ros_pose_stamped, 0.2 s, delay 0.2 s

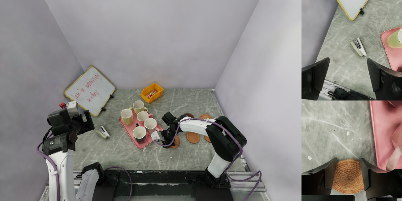R 207 -70 18, -20 49 -85, 91 41 2, 56. L 209 385 244, 76 28 -58, 35 -94 0, 87. Camera -120 8 816, 66 2 -75, 1 -100 -1
right_pose: {position: {x: 0.2067, y: -0.0697, z: 0.0181}, orientation: {x: -0.522, y: -0.808, z: -0.158, w: 0.224}}
right_gripper: {position: 0.0556}
left_pose: {position: {x: 0.2090, y: 0.3851, z: 0.2441}, orientation: {x: -0.875, y: -0.156, z: -0.452, w: 0.081}}
left_gripper: {position: 0.0866}

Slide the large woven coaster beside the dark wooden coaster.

right_pose: {position: {x: 0.2012, y: -0.0883, z: 0.0382}, orientation: {x: -0.519, y: -0.811, z: -0.138, w: 0.232}}
right_gripper: {position: 0.0546}
left_pose: {position: {x: 0.2090, y: 0.3854, z: 0.2440}, orientation: {x: -0.875, y: -0.156, z: -0.451, w: 0.082}}
